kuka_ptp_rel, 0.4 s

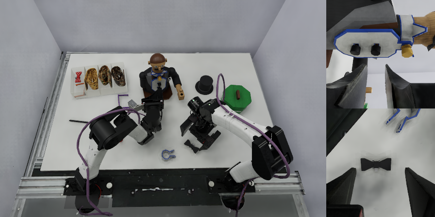R joints 32 83 56 -60 -2 76, 179 -146 70, 1 4 -100, 69 73 4, 91. L joints -50 123 50 77 -56 -87, 406 6 128, 99 10 4, -4 0 100, 27. Camera -170 17 962, 50 -3 -87, -2 -100 3

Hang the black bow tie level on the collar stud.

R: PTP_REL {A1 0.10, A2 -0.04, A3 0.01, A4 -0.20, A5 0.09, A6 0.42}
L: GRIP(28.0)
